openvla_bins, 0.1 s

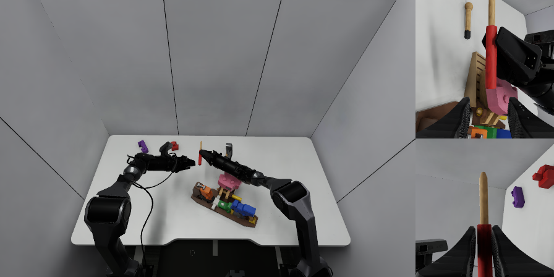R -23 67 980, -84 -39 37, 14 51 85, 12. L -76 112 923, 78 10 62, 61 -40 -69, 32. Camera 970, 2 -63 -77

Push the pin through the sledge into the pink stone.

128 128 128 128 128 128 0 128 128 128 128 128 128 80
